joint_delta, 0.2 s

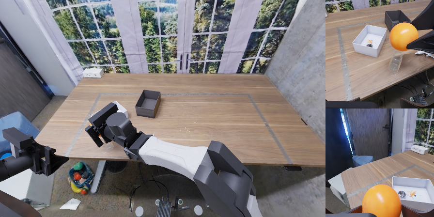R joints 57 127 97 21 0 0, 354 301 162, 53 83 -16, 84 -54 0, 73. L joints 61 91 68 -61 60 82, 248 439 133, 78 -38 -50, -43 -90 2, 73. Camera 17 32 637, 69 2 -72, 2 -100 -1

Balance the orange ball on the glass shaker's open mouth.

R499515500503499502497 L500500500500500500501
